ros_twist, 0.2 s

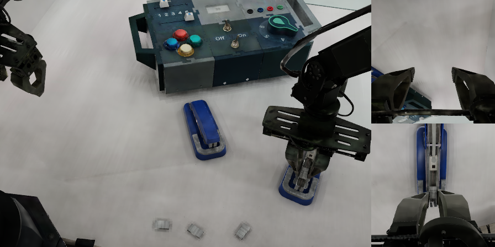R 215 -126 46, -11 -10 -99, -33 -93 13, 11. L 253 338 163, 18 -5 -98, 33 94 2, 68. Camera -104 37 567, 60 7 -80, 11 -99 0

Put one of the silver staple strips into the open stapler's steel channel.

right_twist: {linear: {x: -0.029, y: 0.001, z: 0.005}, angular: {x: 0.00, y: 0.00, z: 0.00}}
right_gripper: {position: 0.006}
left_twist: {linear: {x: 0.000, y: 0.000, z: 0.000}, angular: {x: 0.00, y: 0.00, z: 0.00}}
left_gripper: {position: 0.068}
